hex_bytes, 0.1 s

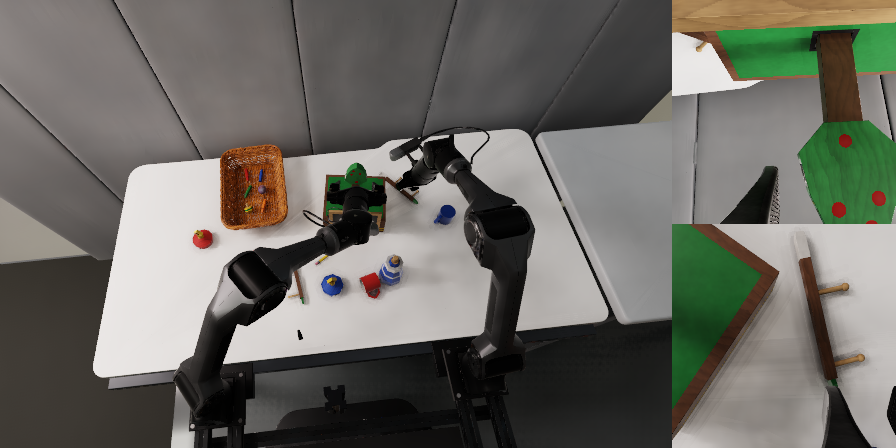R 207 871 592, -8 95 32, 87 -9 48, 28. L 42 809 537, 3 56 83, -100 -2 5, 82. Camera 982, -1 88 47, 100 1 0

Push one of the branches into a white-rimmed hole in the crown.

85682E8AC8CD823778B4B7FD8018038008008002D2
